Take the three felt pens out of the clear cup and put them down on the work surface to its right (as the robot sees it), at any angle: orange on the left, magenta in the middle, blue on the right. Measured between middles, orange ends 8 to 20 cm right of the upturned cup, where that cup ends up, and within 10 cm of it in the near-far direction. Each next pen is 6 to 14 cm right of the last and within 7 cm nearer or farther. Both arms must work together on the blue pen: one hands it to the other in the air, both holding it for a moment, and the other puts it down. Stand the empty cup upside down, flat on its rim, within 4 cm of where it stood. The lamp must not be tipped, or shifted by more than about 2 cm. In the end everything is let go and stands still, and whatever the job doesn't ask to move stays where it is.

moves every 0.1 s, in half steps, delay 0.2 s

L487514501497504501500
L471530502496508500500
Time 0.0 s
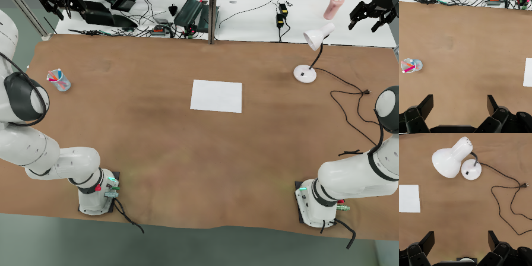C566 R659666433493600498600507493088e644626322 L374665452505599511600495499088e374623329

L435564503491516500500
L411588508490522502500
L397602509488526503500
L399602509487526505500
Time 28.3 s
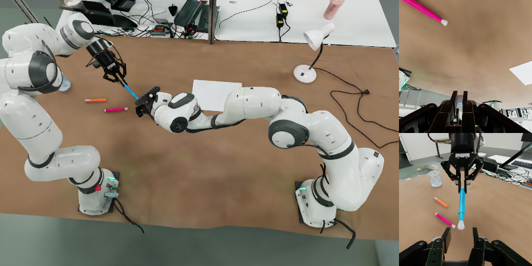C566 R429739402442552563573500568039e576676339 L407740424550568446573500568013e369635357

R476516520
R483510512
R492502503
R497498503
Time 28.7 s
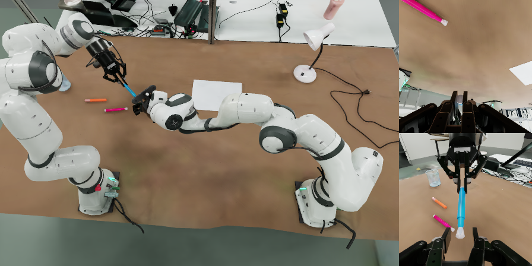C566 R424743407442552562573500568039e572688339 L407740424550568446573500568013e369635357

R499502502500500500463
R499502502500500500463
R500502500500500500465
R500500500500500500475
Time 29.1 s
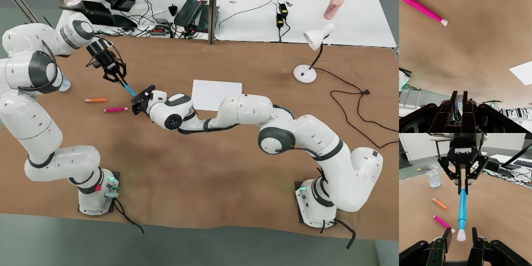C566 R423743407441552562573500569032e571690339 L407740424550568446573500568013e369635357

R500500500500500500486
R500500500500500500490
R500500500500500500490
R500500500500500500490
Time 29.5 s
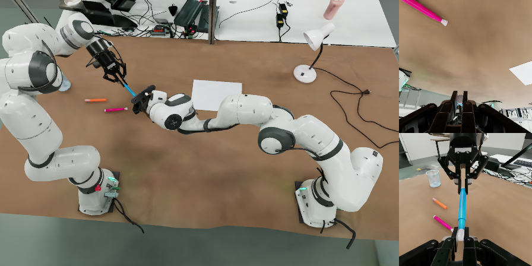C566 R423743407441552562573500569013e571690339 L407740424550568446573500568013e369635357

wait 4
L500500500500500500528
L500500500500500500528
L500500500500500500527
L502500501500500500518
L496494505500500500509
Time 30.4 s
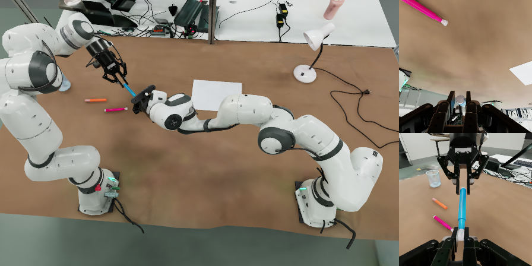C566 R423743407441552562573500569013e571690339 L407740424550568446573500568027e369635357

L491488509
R500516496497494497490 L478476521500498500500
R499530488495486496490 L467470529502498501500
R500566476491468491490 L437484537512488512500
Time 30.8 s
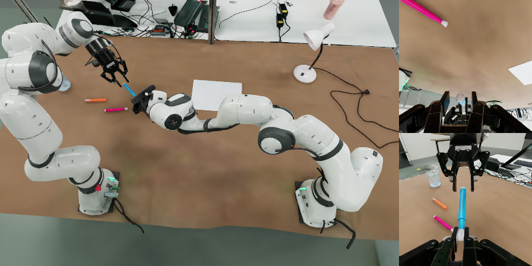C566 R423743407441552562572500569013e571691339 L405738426550568447573500568041e369635357

R500588465489456486490 L419504538521478522500
R502606466487454485490 L398524535530468536500
R498604466491458487490 L390536534532464541500
R494600473495472491490 L387542537531462547508
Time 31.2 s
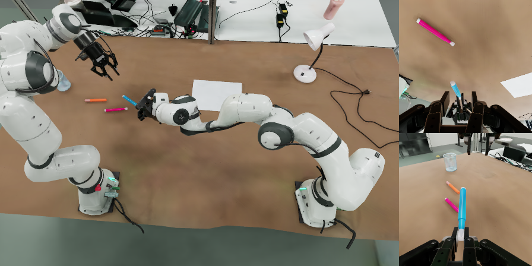C566 R423758401433560544554499584013e574697343 L391737435546579461564501577041e367634354

R494600484498486495490 L385544536527462547508
R494578495 L384542538523462550522
R493558497 L384540538521462551516
R496528500 L384540538516464553530
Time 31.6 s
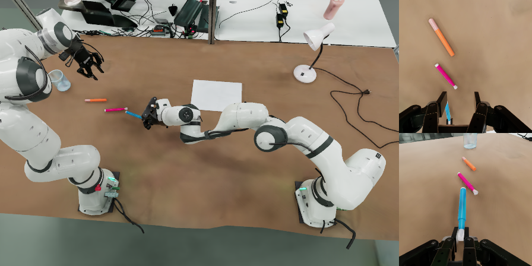C566 R423780397430565529538500592013e574714343 L366744444523597490539500592050e368628344

R497514501 L383538540511462553520
R498508499 L380540542506462555521
R499506497 L379538544505462557512
R498504495 L381536545500462557508
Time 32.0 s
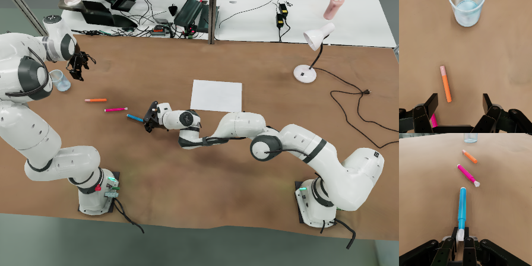C566 R423786397430565530538499592013e572723337 L341752452486599501511500599078e368630347

R497500497 L382534543496462557500
R496498498500500500519 L385532540491464553500
R497500497498498499519 L392530541489466550500
R498500495500498500519e498492499 L426520528491476533500
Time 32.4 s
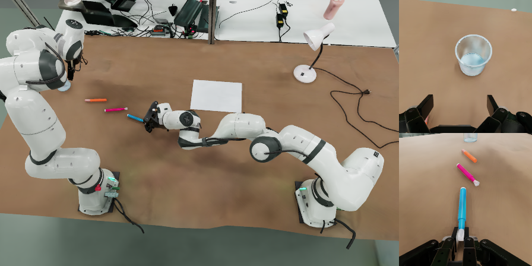C566 R423787397430565530539499592013e572724336 L316760460448585491483500599088e369641364

R499500497500500500510 L453510521493486521500
L485498504499494506500
L494494499
hold
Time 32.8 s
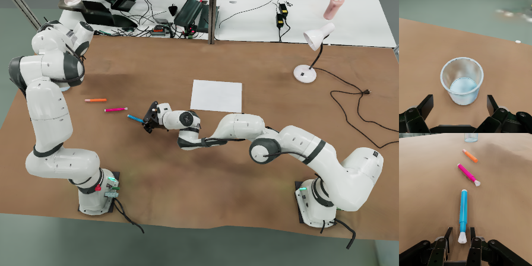C566 R423787397430565529538500592032e571724336 L302765465433571478469500595088e371656379

L500502496
hold
hold
hold
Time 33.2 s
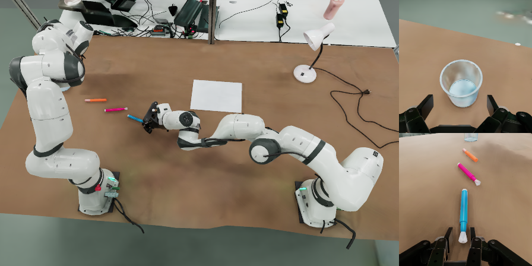C566 R423787397430565529538500592032e571724335 L302764465433570478468500595088e371656379

hold
hold
hold
R500486500 L495504498
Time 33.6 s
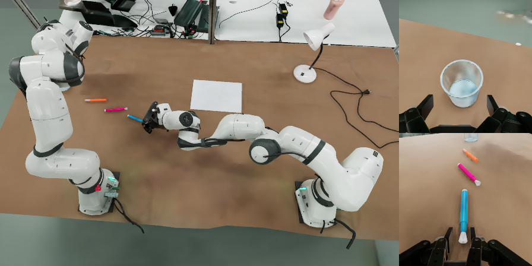C566 R423787397430565529538500592032e571723336 L302764465433571478468500595088e371656379

R500474500 L488510497
R512446499 L473522492
R522428495499500497500 L463530490
R545416483496500494507 L461534489
R558412474495500491507 L467532491
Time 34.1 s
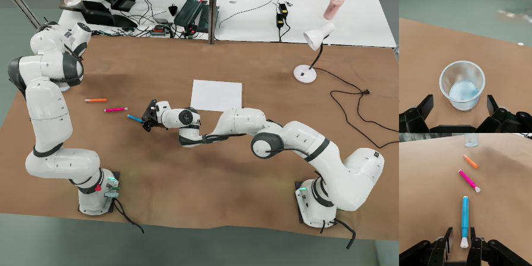C566 R423779397430565530538499592032e573713341 L299767463433571477468500595088e370657379

R566416462496498489520 L477522496
R567416462495500491514 L482518496
R568428465495500491525e551378494 L484514497
R567440464496500489516e550394487 L484514497
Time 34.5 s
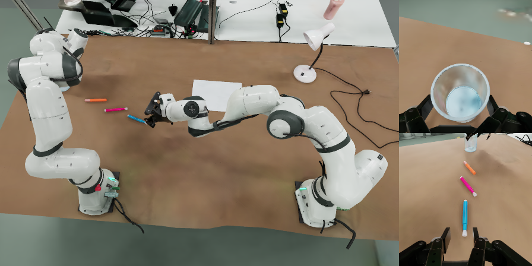C566 R434760392433569528538499592046e582683349 L293773461434571477468500595088e367659380

R564468465495498491527 L485514500
R560488465495498491520 L487512499
R546502477496500494519 L493506501
R526498481497500497509 L495502502
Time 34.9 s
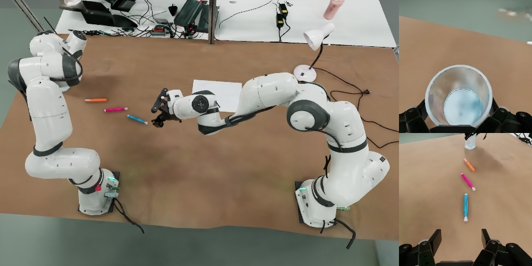C566 R447750386438574526538499592074e591663348 L290776460434571477468500595088e366660381

R508494488500500500507 L497500503
R501500494 L497500503
R498498499 L497500503499500502485
R497498497 L499500502499500502485
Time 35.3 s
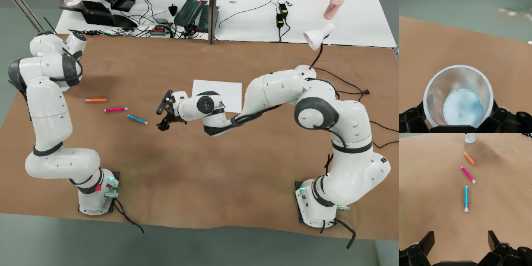C566 R453750383440576525539500592088e594658347 L290776460433571478468500595088e366661381

R497498497 L500498500499500502487
R497498497 L500500500500500500488
R497498497 L500500500500500500488
hold
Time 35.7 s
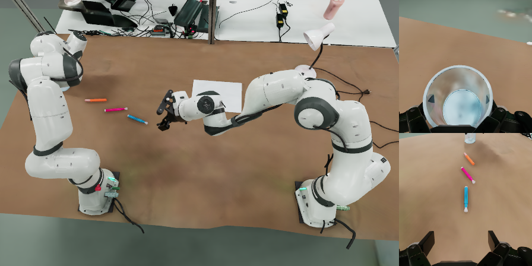C566 R453750384439575525538500592088e594658347 L289776461433571478468500595086e366661382

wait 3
L500496500
L500492500
L500484500502500490490
L503478499506500483490
L506480496513500462490
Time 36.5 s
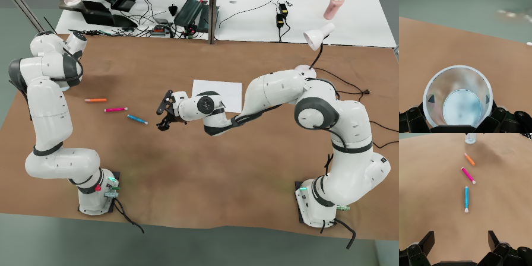C566 R452749383439575525538500592088e594658347 L289775461433571478468500595086e365660381

L509490495517500448490
L509498495519500438490
L508502497519502438490
L517506501522502437490
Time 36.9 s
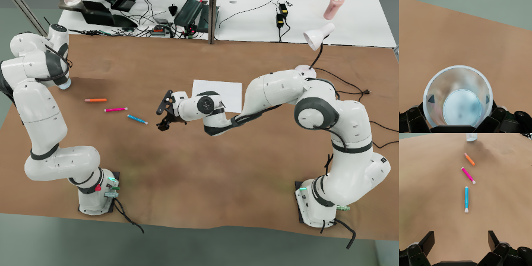C566 R452749383439575525538500592088e594658347 L291772461456589485467500594086e358653374

L517502501522500437490
L515500500522502437490
L514502502522502437490
L515510507522502437490
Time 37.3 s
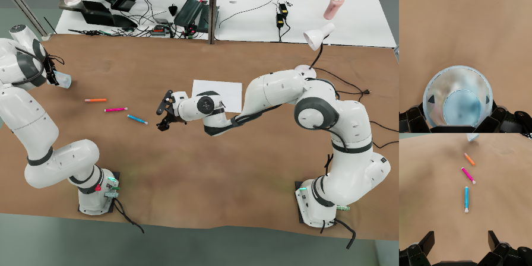C566 R452749383439575525538500592088e594658347 L293773460499600499467500594086e343652366

L515514507522502437490
L512514508520500441490
L510512507521500444490
L508512506516502459490
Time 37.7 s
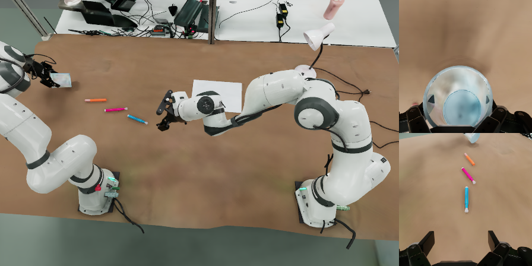C566 R452749383439575525538500592088e594658347 L295776459543589514467501595086e327660362

L504512506510502474490
L506508507502502490490
L505506509
L501508503
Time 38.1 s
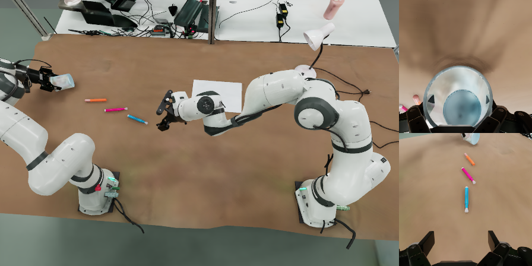C566 R452749383439575525538500592088e594658347 L296780459564574521468501595086e317672361

L497508501
hold
hold
L499498502502500501514
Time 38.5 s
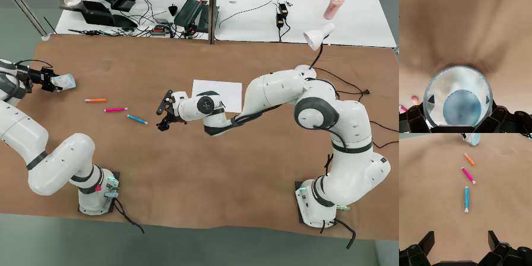C566 R452749383439575525538500592088e594658347 L297781460565573521468501595086e316674361

hold
hold
hold
L503500499497500507500
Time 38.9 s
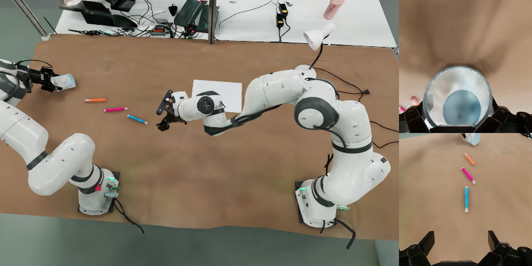C566 R452749383439575525538500592088e594658347 L297781460565573522468500595088e316674361

L503500499494500517500
L504500500486500540500
L506500501482500555500
L511502500477500564500
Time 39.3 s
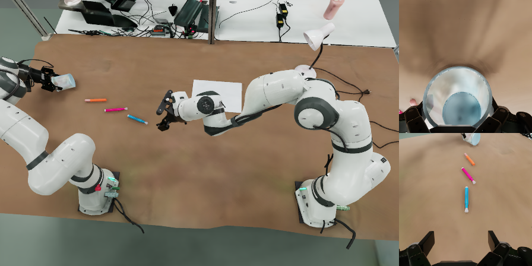C566 R452749383439575525538500592088e594658347 L296782460558579519468500595088e320670362

L510506498477498564500
L502510496477498564500
L502504496479498565500
L501500498478500567500
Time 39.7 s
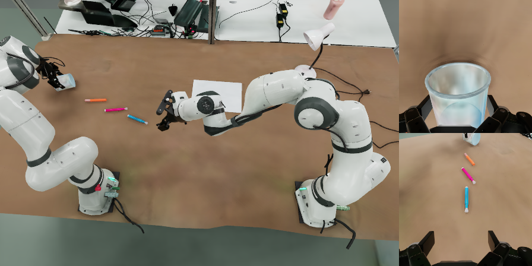C566 R452749383439575525538500592088e594658347 L298782461517598505468500595088e338656367

L501500498478500567500
L498500499477498566500
L496500500478498567500
L497498503482498560500
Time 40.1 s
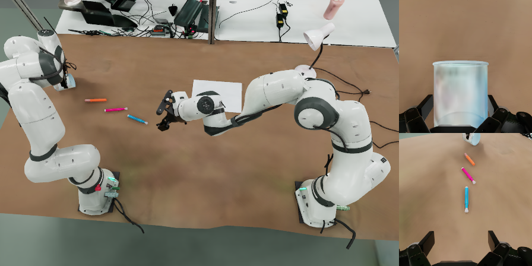C566 R452749383439575525538500592088e594658347 L299782461470595490469500595088e358654375

L498498504483500552500
L492496503490498533500
L491496505496498518500
L491494500
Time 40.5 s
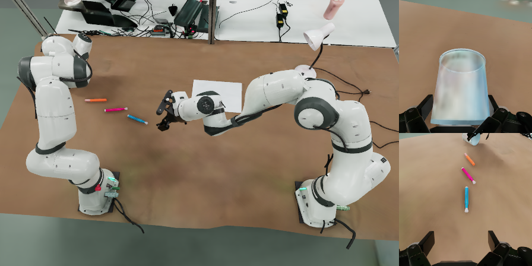C566 R452749383439575525538500592088e594658347 L300782461436574478468501595088e374662383

L494494499
hold
hold
hold
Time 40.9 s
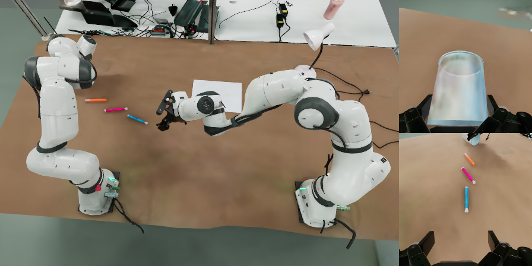C566 R452749383439575525538500592088e594658347 L299782461433571477468500595088e376664384

hold
L500498500500500500484
L500498500500500500484
L500500500500500500486
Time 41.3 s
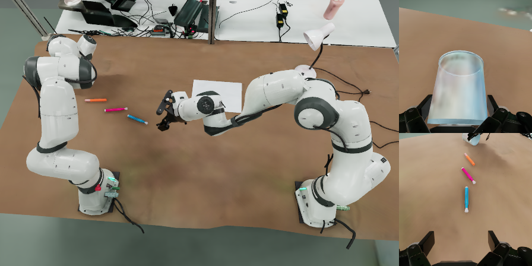C566 R452749383439575525538500592088e594658347 L299782461433571477468500595087e376664384

L500500500500500500490
L500500500500500500490
L500498500500500500490
L500488500501500494490
L500478500502500490490
L502466496510500469490
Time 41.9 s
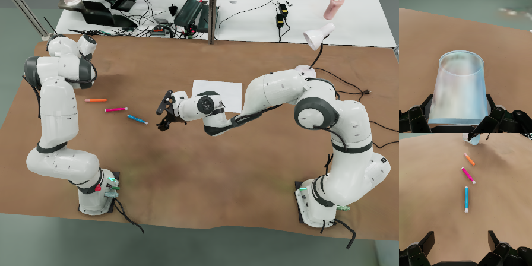C566 R452749383439575525538500592088e594658347 L299781461433571477468500595083e375663383

L502466495517500453490
L499466493521500439490
L499468493523502436490
L510484498522502433490
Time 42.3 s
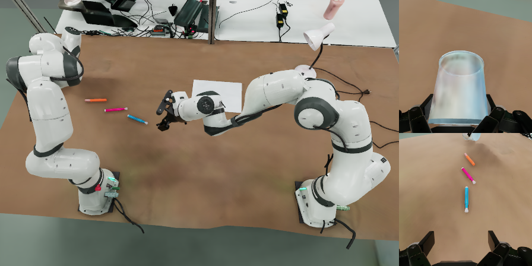C566 R452749383439575525538500592088e594658347 L300774461452586484467500594083e368654377

L509490500523502436490
L508498501523502436490
L508500501523500436490
L508500501521500435490
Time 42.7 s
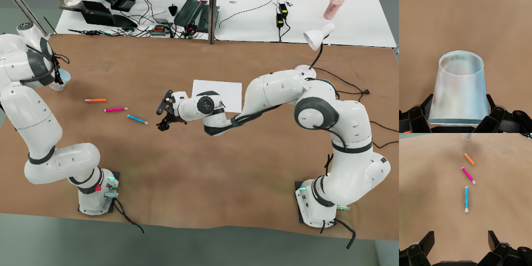C566 R452749383439575525538500592088e594658347 L300770459496600499468500595083e351648367

L504502506523502436490
L504502506524502436490
L504504506524500436490
L504506506519500449490
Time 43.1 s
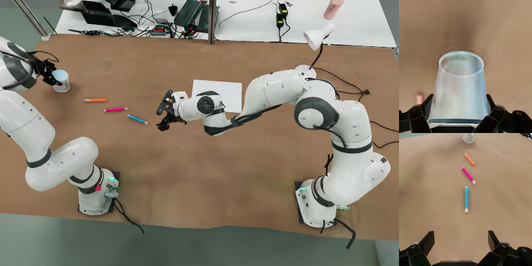C566 R452749383439575525538500592088e594658347 L301770458542590513468501595083e335654363

L499510508513500462490
L502508510506500483490
L503506508502500495490
L500508504
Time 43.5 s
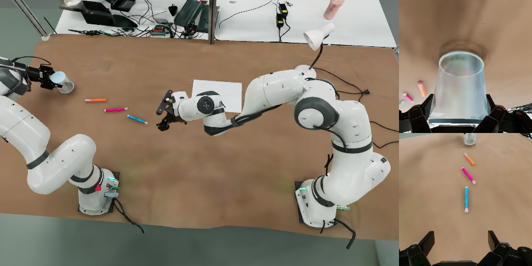C566 R452749383439575525538500592088e594658347 L302773458569569523468501595083e322666362

L501510503
L497512501
L497508501
L497502501
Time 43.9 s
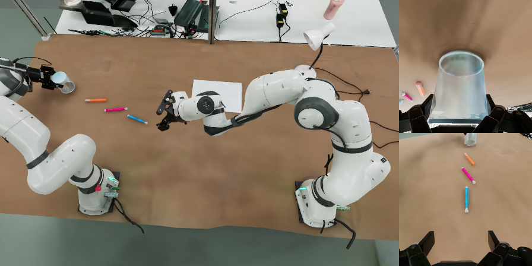C566 R452749383439575525538500592088e594658347 L302774459569568523468501595083e321668362

L499500502
L499500502502500501514
L499500502502500501506
L499500502502500501506
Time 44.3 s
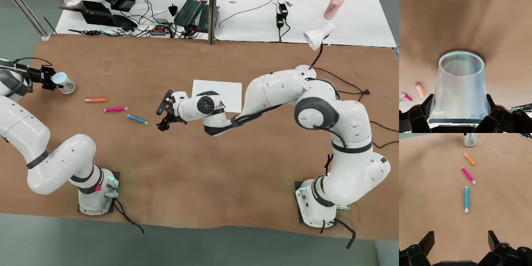C566 R452749383439575525538500592088e594658347 L302775459569568523468501595083e321668362

L499500502500500500505
hold
hold
L494494499
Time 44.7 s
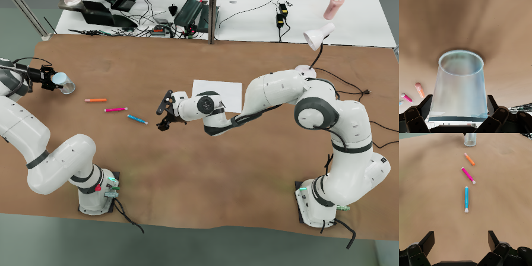C566 R452749383439575525538500592088e594658347 L302775459569568523468500595088e321668362

L486488496
L472474489
L463462485
L457450483498500504500
L461446485497500507500
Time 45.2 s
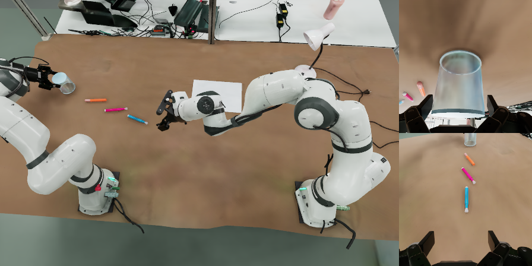C566 R452749383439575525538500592088e594658347 L298771458569568524468500595088e320667362

L476436489491502525500
L488430492485502537500
L513428501482500549500
L525440503481500551500
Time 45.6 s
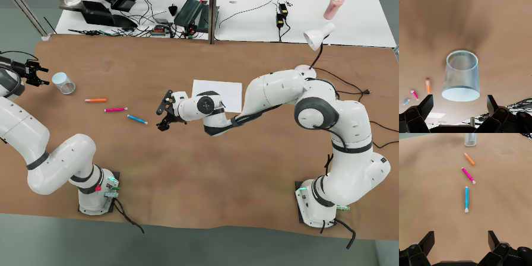C566 R452749383439575525538500592088e594658347 L290759456561577521468500595088e323661359

L526452501481500553500
L523450504481498553500
L519450502484498550500
L517454501484500545500
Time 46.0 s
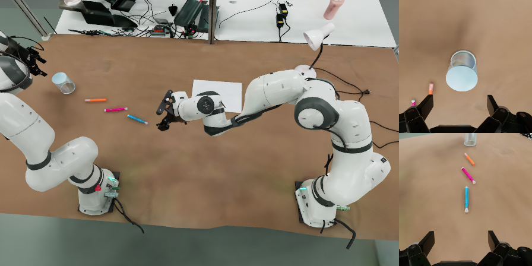C566 R452749383439575525538500592088e594658347 L295745457528596509468500595088e341644357

L508476497489500530500
L503488499493500516500
L494500495
L493500497
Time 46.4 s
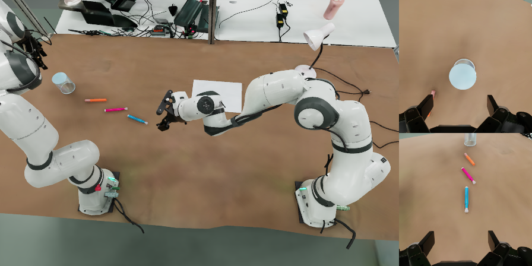C566 R452749383439575525538500592088e594658347 L299737458502600500468500595088e352638355

hold
hold
hold
hold
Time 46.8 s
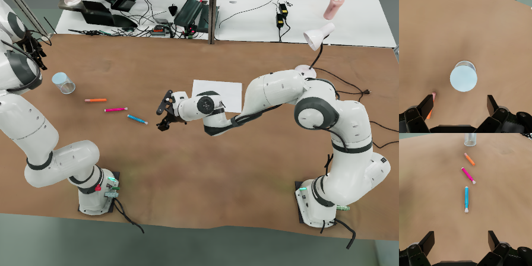C566 R452749383439575525538500592088e594658347 L298737458500600500468501595088e352637355

hold
hold
hold
hold
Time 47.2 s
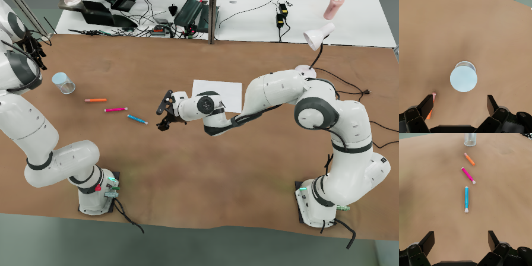C566 R452749383439575525538500592088e594658347 L298737458500600499468501595088e352637355

hold
hold
hold
hold
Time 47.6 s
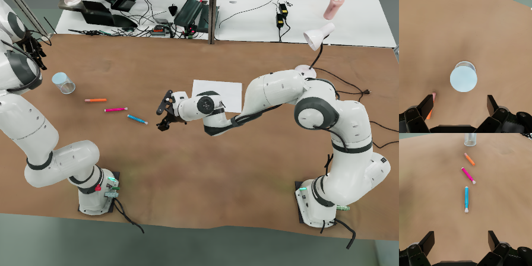C566 R452749383439575525538500592088e594658347 L298737458500600499468501595088e352637355

done
